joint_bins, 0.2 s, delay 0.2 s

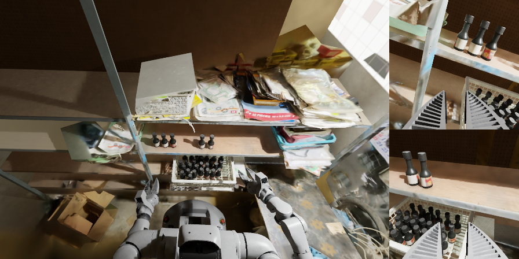R joints -122 -34 55 -158 66 -53 4, 415 -278 60, 82 29 -49, 33 -94 0, 43. L joints 143 -2 -12 -165 -30 24 3, 357 261 4, 93 0 -37, 12 -95 30, 32. Camera -80 31 1075, 62 -1 -79, 2 -100 3

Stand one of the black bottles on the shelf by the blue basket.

121 135 128 126 120 135 134 94 128 131 128 128 127 127 130 73
